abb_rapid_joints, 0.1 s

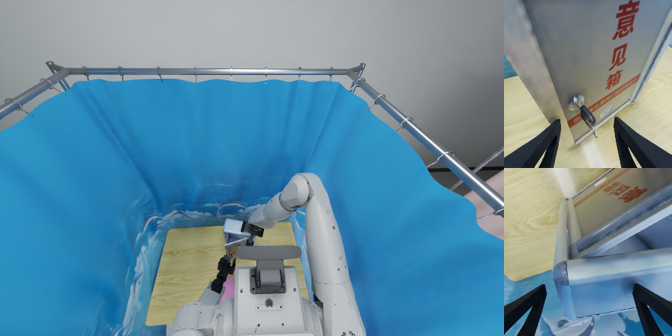R joints 58 -186 -24 107 -27 -7 14, 501 24 291, 23 11 -97, 23 96 16, 90. L joints -31 23 -16 -109 12 5 -4, 395 155 137, 88 -29 -38, -32 -95 0, 56. Camera -42 67 1440, 69 -4 -72, -2 -100 3
T_ROB_R: MoveAbsJ [58.4,-185.6,-23.9,107.2,-26.8,-6.9,13.8], vmax, fine, tool0;
T_ROB_R: g_MoveTo 89.6;
T_ROB_L: MoveAbsJ [-30.9,23.5,-16.1,-109.0,12.3,4.9,-3.6], vmax, fine, tool0;
T_ROB_L: g_MoveTo 55.8;

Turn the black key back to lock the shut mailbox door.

T_ROB_R: MoveAbsJ [58.6,-185.7,-23.9,107.2,-26.9,-6.3,14.1], vmax, fine, tool0;
T_ROB_R: g_MoveTo 89.1;
T_ROB_L: MoveAbsJ [-25.7,20.5,-15.4,-106.2,13.0,7.5,-5.5], vmax, fine, tool0;
T_ROB_L: g_MoveTo 48.8;
